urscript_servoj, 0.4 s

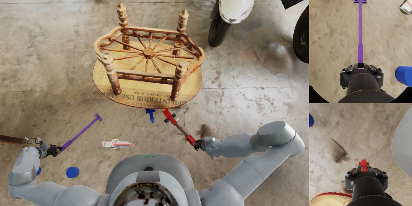R joints 43 39 -143 114 -84 -1 -19, 275 -310 155, 18 13 -97, -57 83 0, 20. L joints 34 -26 63 -33 -52 -18 39, 256 648 22, 19 -18 -96, -71 -70 -1, 20. Camera 149 -5 1426, 31 -3 -95, -1 -100 2
servoj([0.7441, 0.6823, -2.4981, 1.9856, -1.4697, -0.0173, -0.3251]) # right
rq_move(202) # right
servoj([0.5902, -0.4617, 1.0974, -0.5701, -0.9100, -0.3128, 0.6795]) # left
rq_move(202) # left

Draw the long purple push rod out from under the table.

rq_move(235) # right
servoj([0.5950, -0.4623, 1.0955, -0.5645, -0.9143, -0.3175, 0.6836]) # left
rq_move(231) # left
